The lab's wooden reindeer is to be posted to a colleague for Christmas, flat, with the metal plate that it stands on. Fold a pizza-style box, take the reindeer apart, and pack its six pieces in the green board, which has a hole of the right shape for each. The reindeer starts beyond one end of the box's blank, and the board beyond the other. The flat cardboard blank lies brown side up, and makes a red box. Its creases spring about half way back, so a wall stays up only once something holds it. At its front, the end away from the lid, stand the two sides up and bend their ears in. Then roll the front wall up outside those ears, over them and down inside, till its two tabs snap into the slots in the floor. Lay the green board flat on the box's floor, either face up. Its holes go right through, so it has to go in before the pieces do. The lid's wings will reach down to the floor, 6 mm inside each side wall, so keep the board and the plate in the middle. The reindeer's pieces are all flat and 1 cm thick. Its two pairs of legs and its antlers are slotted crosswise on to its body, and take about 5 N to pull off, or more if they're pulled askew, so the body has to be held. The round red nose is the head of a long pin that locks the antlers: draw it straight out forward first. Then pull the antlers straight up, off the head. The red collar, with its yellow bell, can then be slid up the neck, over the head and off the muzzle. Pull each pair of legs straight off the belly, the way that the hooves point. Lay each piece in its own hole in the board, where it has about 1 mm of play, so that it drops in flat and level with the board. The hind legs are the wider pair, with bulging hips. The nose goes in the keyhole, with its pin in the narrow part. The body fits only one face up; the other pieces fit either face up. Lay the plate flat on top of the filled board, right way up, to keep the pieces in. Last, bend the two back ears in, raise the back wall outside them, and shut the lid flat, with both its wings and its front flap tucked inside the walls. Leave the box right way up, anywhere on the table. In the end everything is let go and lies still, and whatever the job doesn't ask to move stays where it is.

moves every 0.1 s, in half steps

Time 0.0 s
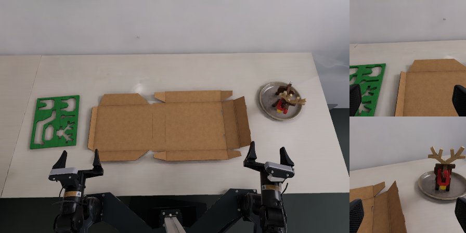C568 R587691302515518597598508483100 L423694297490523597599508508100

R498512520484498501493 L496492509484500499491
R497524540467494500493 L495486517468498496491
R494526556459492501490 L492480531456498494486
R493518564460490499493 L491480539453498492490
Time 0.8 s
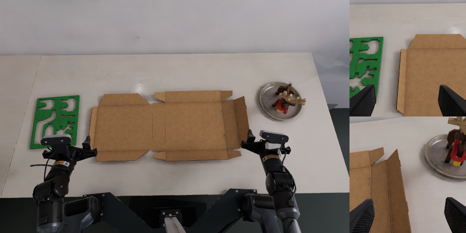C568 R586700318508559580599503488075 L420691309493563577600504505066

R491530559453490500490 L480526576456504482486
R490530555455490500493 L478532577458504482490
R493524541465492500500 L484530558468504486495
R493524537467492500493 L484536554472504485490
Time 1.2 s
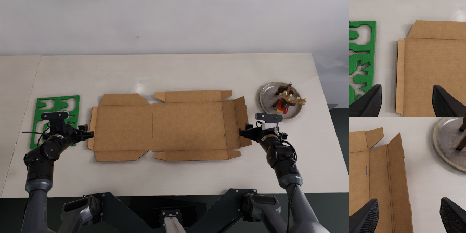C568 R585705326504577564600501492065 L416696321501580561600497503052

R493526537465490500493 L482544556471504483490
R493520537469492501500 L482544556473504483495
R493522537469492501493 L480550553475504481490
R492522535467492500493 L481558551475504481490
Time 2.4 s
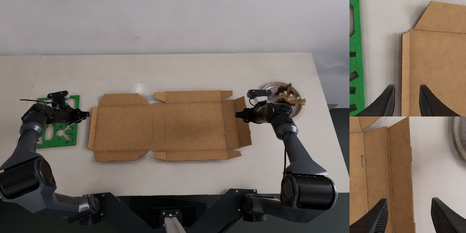C568 R584713339500595532600500499047 L408717338520592533598478503026

R496506509490496500500 L498516510495502493500
R497506508490496500500 L498516510495502493500
R497506508492496501500 L501516508495502493500
R497506508492496499500 L501516508493500493500
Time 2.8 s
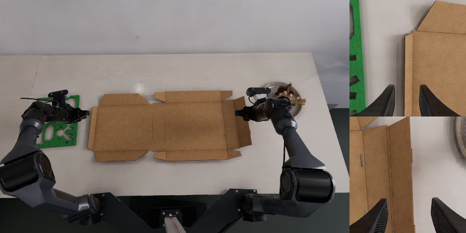C568 R584713340500596528600500500047 L407719340521593531597477503026

R497506508494496499500 L501512506495500493500
R497504506 L503506505497500495500
R498502502 L504504501
L504502501
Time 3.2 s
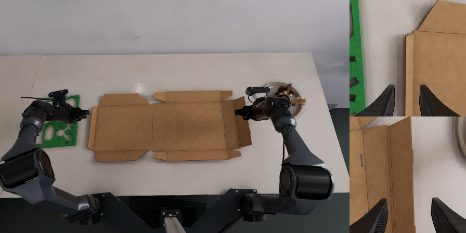C568 R583714340500597526600500500047 L407720340522593530597476503026

hold
L504502501
L504502501
L504502501
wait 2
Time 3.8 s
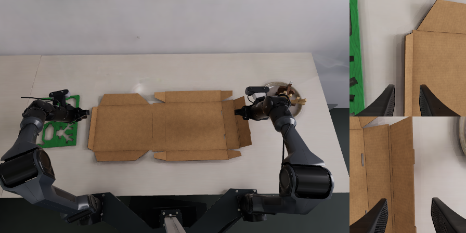C568 R583714341499597526600500501047 L407721340523593529597475503026

hold
hold
hold
R500530500 L506526499486504500500
R498560502 L514552499470508499500
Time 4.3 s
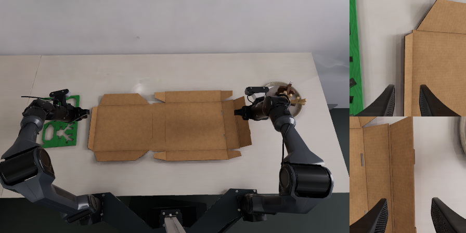C568 R583716341499597525600500501047 L407722341524593526596474503026

R498576502 L517568497464508500500
R498578500 L521572494464510500500
R496562501502500500477 L517560495476506500500
R491550503504500501477 L513548498487504502500
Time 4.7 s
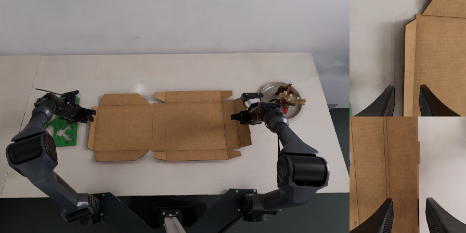C568 R582727340499597524600500502030 L411734340527596508596473504026

R481528503504500501479 L510538500
R474512499504500501489 L509536504
R468502498502502500481 L508526503501502508488
R468500496500502502485 L510520500500502512488
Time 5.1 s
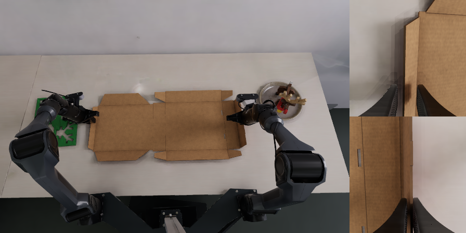C568 R578729341499597525600500503004 L412738341526596507597474504018

R479500494500502500495 L509510497498502512494
R491500494 L507506497499500518494
R493500495 L511502498500500522494
R495500495 L515500497500500524488
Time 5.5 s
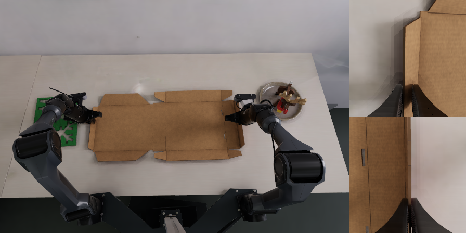C568 R577729341500597525600499503003 L412738341516599506599484504010

R495500495 L521500498500500524490
R495500495 L519502497499500528492
R495500495 L515506497498500532493
R495500495 L515508497498500534493
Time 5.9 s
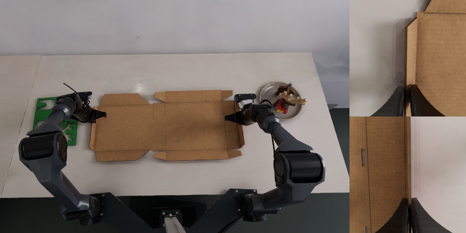C568 R577729341500597525600499503003 L413737341500600505600500504007

R495500495 L515510497500500535494
R495500495 L513510496500500535494
R495500495 L513510496500500535494
R494500497 L511510496500500524494
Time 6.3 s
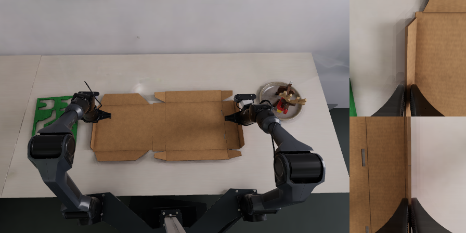C568 R577729341500597525600499503003 L414737341480598505598520503006

R496500497 L509512496500500512494
L507514493
L507514493
L507514493
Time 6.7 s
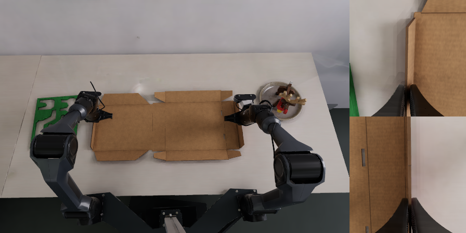C568 R577729340500597525600499503003 L414737342477597506597523503006

L507514493
L507514493
L507514493
L507512493
L505512495
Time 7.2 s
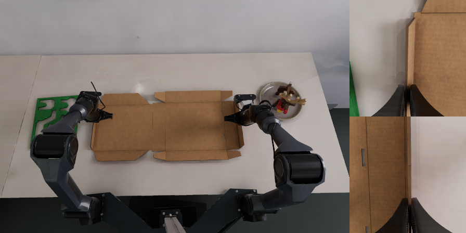C568 R577729340500597525600499503003 L414737342476597506597524503006

L505512495
L505512495
L505512495
L505512495
L505512495
L505510495
L505510495
L505512495
L505512495499500508495
L507512495499500516495
L507512495498498522495
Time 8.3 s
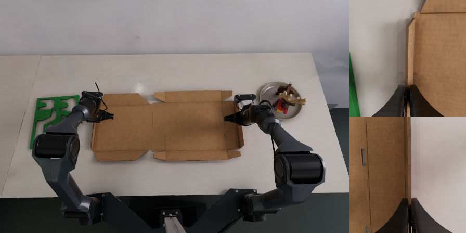C568 R577729340500597525600500503003 L414737342471595506596529503005

L505512495497498526495
L503512494495498526495
L503512494495498526496
L501510494497498518496
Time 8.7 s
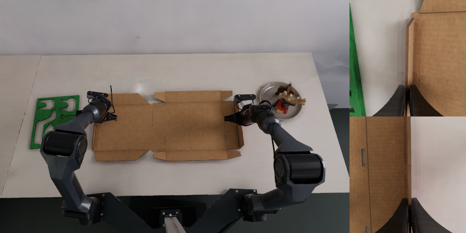C568 R577729340500597525600500503003 L415737342458590506591542503005

L499510494496498509496
L499510496
L499510494
L499510496
L499510496
L499510496
L499510496
L499510496
L499510496
L499510496
L499510496
L499510496
L499510496498498500514
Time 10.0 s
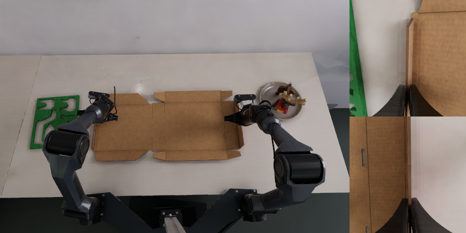C568 R576729340500597525600500503003 L415737342455589506589545503006

L499510496498498500512
L499510496498498500509
hold
hold
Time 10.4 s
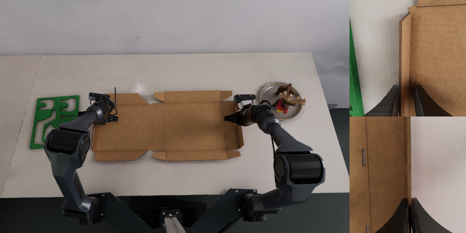C568 R576729340499597525600500502003 L415739341455589504589545503016

hold
L512472500
L523448498
L534412502500504498500
L545382512503508496500
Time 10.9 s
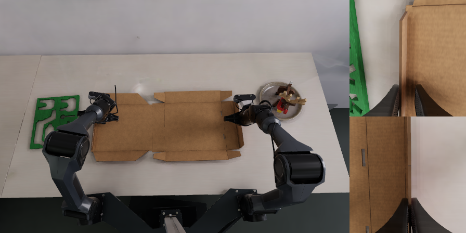C568 R576729340500597525600500503003 L417733340455589503589545503017

R502500480 L572398539502522486510
R501502462500498500498 L601426561504534478509
R500502445 L622452570503544472517
R494502442500490500498 L639464576505548470513
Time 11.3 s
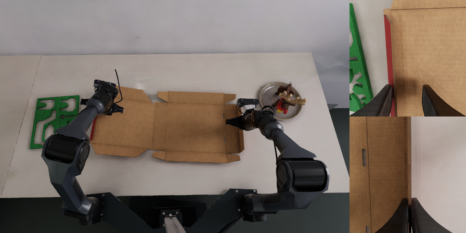C568 R578729334500597526600501496003 L428722347463593507592537491035

R489502439500482498498 L650470568506552468512
R489502439499478496498 L650470559508552469506
R499500461501484496498 L625464549509550475500
R502498480501488496498 L614462545510548477500
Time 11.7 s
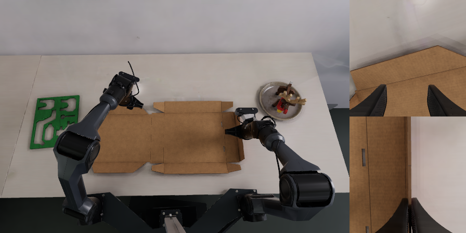C568 R576729326498597525600502502003 L452719356483597516592521466044

R503498494500490498498 L611464540510548479500
R504498499500492498498 L613468536508548479500
R504498501500492498498 L618474533508550479500
R504498501501494496498 L617476529508550479500
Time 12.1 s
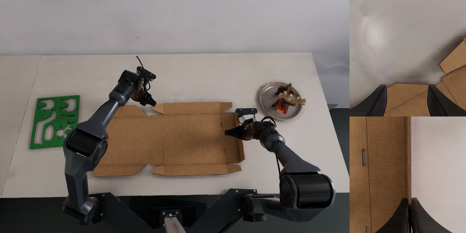C568 R575729326497597525600502503003 L471718361500598520583511445044

R504498499501494496498 L615480527507550481500
R506498499501494496498 L615480525507550481500
R506498499501494496498 L616484521505550481500
R506498501 L615490514503550482500
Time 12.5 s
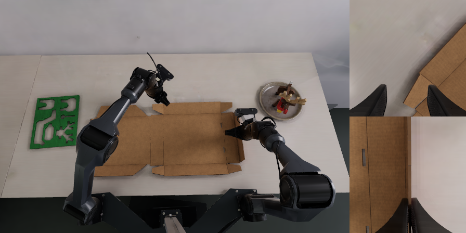C568 R575729325497597525600502503003 L490718365517596520566504425044

R506498501 L613494506503550482505
R506498501 L609496501503552482505
R506498501 L607496493507552481511
R506498501 L604496486510550479509
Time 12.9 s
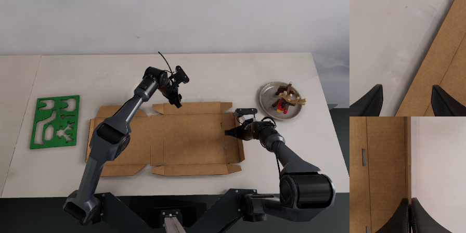C568 R575729325497597525600502503003 L508722365531594514545499411055

R506498501 L601496479514548478513
R504498501 L600494477516548477509
L598492477523546472513
L596488474528542468509
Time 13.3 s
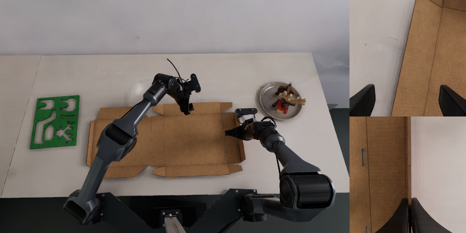C568 R576729326498597525600501505003 L524726359546588509521499402071

L566484485523528476500
L535474498517516487500
L515464507512506492500
L502464513509502496500
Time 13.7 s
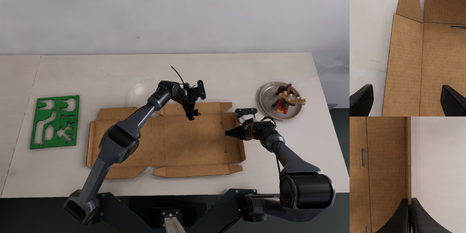C568 R576729326498597525600501505003 L531728356552585509512503401074

L502464513509502496500
L500466510509502496500
L500466512509502496500
L500464510509502496500
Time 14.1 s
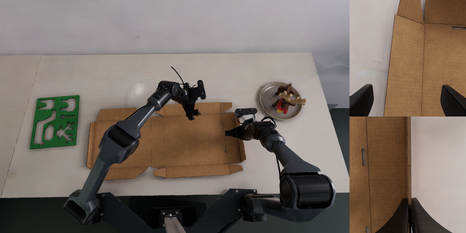C568 R576729326498597525600500506003 L531728356553584509512503401074

L500464510509502496500
L500466510507502495500
L500466510507502497500
L500466510507502497500
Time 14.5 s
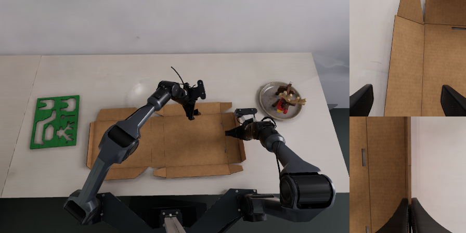C568 R576729326498597525600500506003 L531727356553584509512503401074

L500466510507502497500
L498468510507502497500
L499470508507502497500
L499470508507502497500
L499470508507502497500
L499470508507502497500
L499470508507502497500
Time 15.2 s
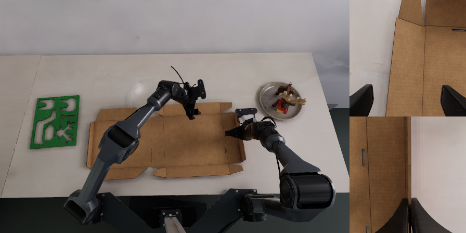C568 R576729325498597525600500506003 L531726357554584510512504401074

L499474508507502497500
L497482508
L497490506
L497496504
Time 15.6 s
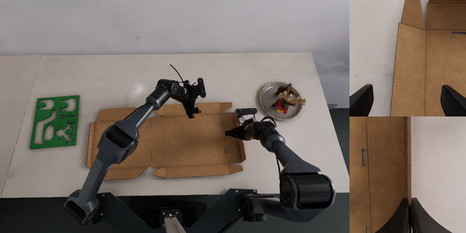C568 R576729325498597525600500506003 L531724357554583511511506401074

L500496502
L500496502
L499496504
L500496502
L500496502
L499496504
L499496504
L499496504
L499496504
L501520504491506503500
L503546505483510503500
L502566500485510503500
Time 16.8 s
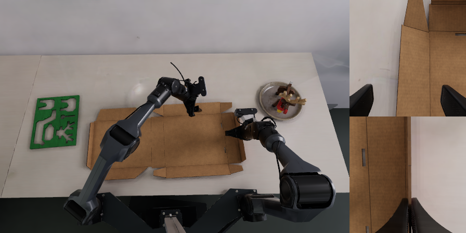C568 R576729325498597525600500506003 L532726359555583508508504400074

L495580493487506504500
L497556493493502503500
L501538494498502502477
L501530494498500500477
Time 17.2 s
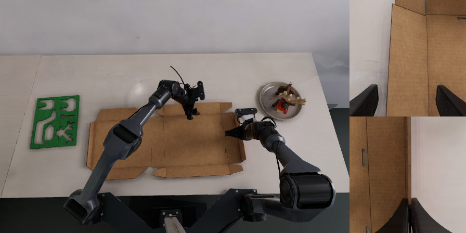C568 R576729325498597525600500506003 L531735358553584503507500400057

L502514490498500500473
L502500486498500500484
L504488480500500500469
L505484474498502500476
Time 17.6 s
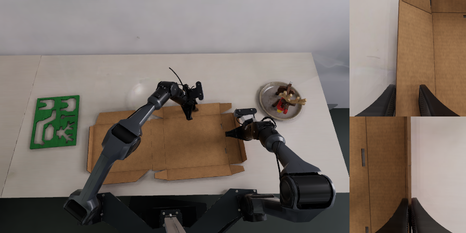C568 R576729325498597525600499509003 L530734358554584506509501400020

L508488469498504502488
R500500502502506502498 L511494463496506501485
R500500502502506502498 L511500461496506501486
R500500502502506502498 L511506459495504503490
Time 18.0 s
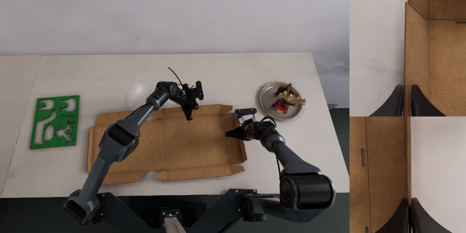C568 R576729325499597525600499509003 L530731356555583507509502400008

L509514461493504503492
L508516465493504503492
L510518467491504503493
L510518469491504503493
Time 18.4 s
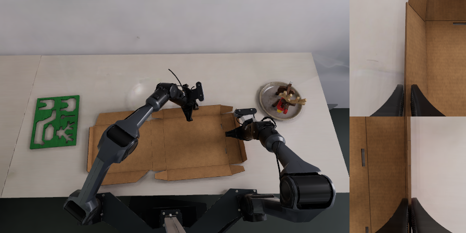C568 R576729325499597525600499509003 L530730356555583508509504401008

L509518471491504503493
L510518469491504504493
L510520469491504504493
L510520469491504504493
L509520471491504504493
L509520471491504504493
L509520471491504504493
L509520471491504503493
L509520471491504503493
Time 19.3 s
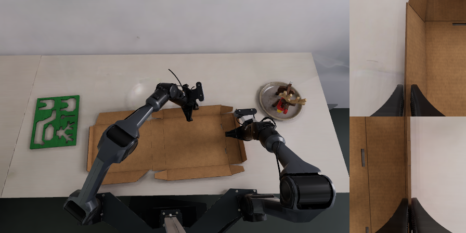C568 R576729325499597525600500508003 L530730356555583508509504400007

L509518473491504503493
L509520473491504503493
L509520473491502504493
L509520473491502504493
L509520473491502503493
L509520473491502503493
L507520473491504503493
L507520473491504504493
L507520473491502504493
L507520475489502502493
L505518483489502502516
L503516492491502504516
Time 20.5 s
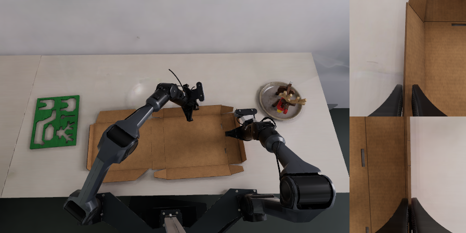C568 R576729325498597525600500505003 L531730356555583508509504400016

L502514498491502504532
R500500500498494498498 L495510507491502504520
R500502498498490498498 L493516507495502503511
R499502496498488498498 L493520507
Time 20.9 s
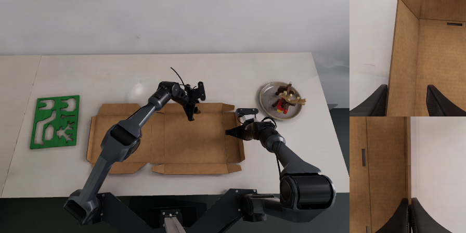C568 R576729326498597526600502501003 L532731356555584505508501400042

R499502496497488495498 L493522505
R499502496497488495498 L493526503
R499502496497488495498 L494528501
R498502498499488496498 L496530501
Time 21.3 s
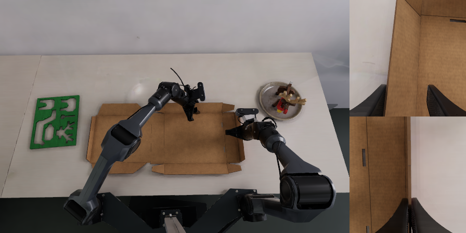C568 R576729326498597526600502501003 L532733356554584505508501400043

R499502496499488496498 L496530499
R498502498499488496498 L494526499
R498502498499488496498 L494520497
R498502498499488496498 L494518497
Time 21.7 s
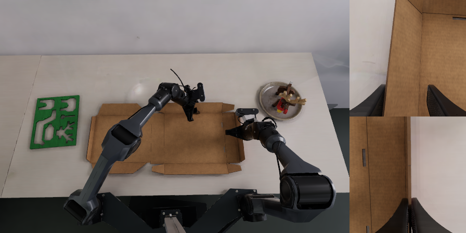C568 R576729326498597526600502501003 L532734356554584505508502400043

R498502498499488496498 L494518497
R498502498499488496498 L495518495
R498502498499488496498 L495516495
R498502498499488496498 L495516495
R498502498498490498498 L494516497
R501502496498492498498 L496514497
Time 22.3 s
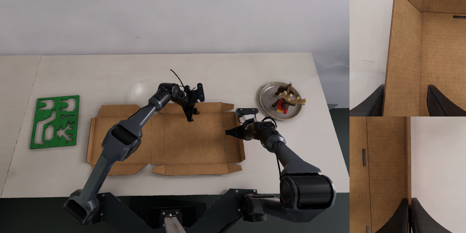C568 R576729326498596526600502503003 L531735356554584505508501400043

R501502496496494497498 L496512497
R499502496496494497498 L496510497
R499502496496494497498 L496510497
R499502494496496497498 L496510497
R501502494 L496510497
R501504494 L496510497
R499502494496496497498 L496510497
R499502494 L496510497
R499504494 L496510497
R499504494 L496510497
R499502494 L498508498
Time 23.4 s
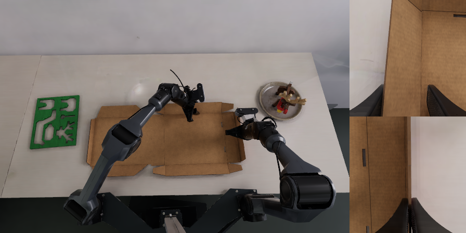C568 R576729326498596526600501504003 L531736356554584505508501400043

R501502494 L498506498
R501502494 L498504498
R501504494
R501502494
R501502494 L498504498
R501502494
R501504494
R501502494
R501502494
R501502494
R501502494
R499502496
R499502496
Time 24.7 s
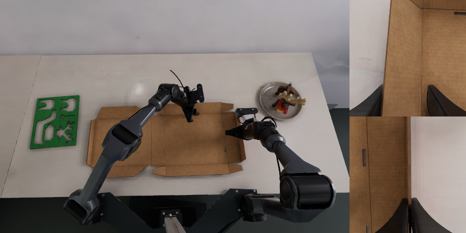C568 R576729326498597526600501504003 L531737356554584504508500400043

R499502496
R499504496
R499504496
R499504496
R499504496 L505494497500502500485
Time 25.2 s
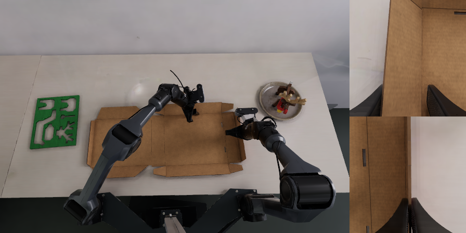C568 R576729326499597526600500505003 L531737356554584504508500400040

R499504496 L508492491500504500485
R499502496 L508490487500504500475
R501502496 L507490481500504500482
L509492481500504500489
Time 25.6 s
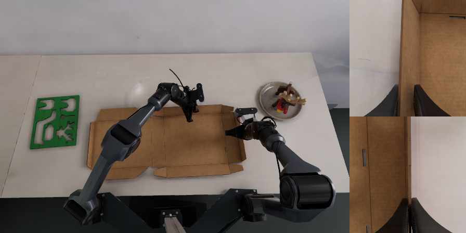C568 R576729326499597526600500506003 L531734355554584503507499400014

R501502496 L505502483502502502486
R501502496 L505500481502502502487
R501504496 L502504488504502503495
R499504494 L500504498
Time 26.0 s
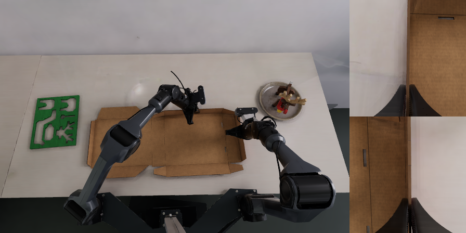C568 R576728326499597526600500505003 L532734352554584502505499400003

R499504494
R499504494 L498504500
R499504494
R499504494 L500504500
